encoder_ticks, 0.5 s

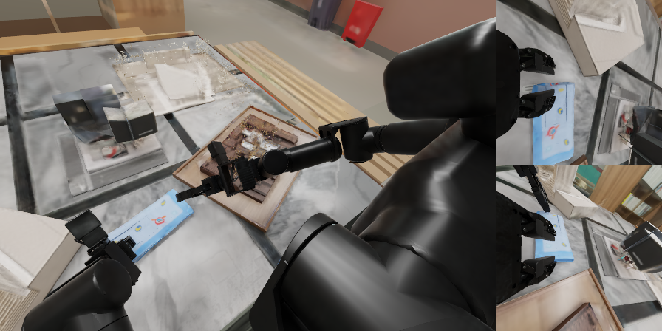R joints -50 -10 85 -79 -105 2 -32, 461 208 73, 47 61 -64, 22 -78 -58, 39. L joints 13 40 18 -109 67 59 28, 404 457 54, 54 14 -83, 25 -97 0, 39. Camera 59 337 732, 46 -46 -75, -58 -80 13
1476,1929,3016,1154,848,2074,1686,39,2200,2502,2249,805,2807,2724,2371,39

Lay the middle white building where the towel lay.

1465,1883,2997,1055,833,2076,1629,40,2218,2500,2315,744,2870,2776,2421,40
